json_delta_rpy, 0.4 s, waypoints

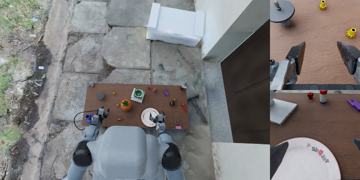R 300 -214 230, 81 11 -58, 14 -99 0, 101. L 318 235 226, 73 -16 -66, -21 -98 0, 52. Camera 70 -38 1529, 31 1 -95, 3 -100 0

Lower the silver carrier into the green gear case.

{"left": {"position": {"x": 123.2, "y": 115.3, "z": 36.5}, "rotation": {"roll": 5.3, "pitch": 16.6, "yaw": -11.9}, "grip": 0.41}}
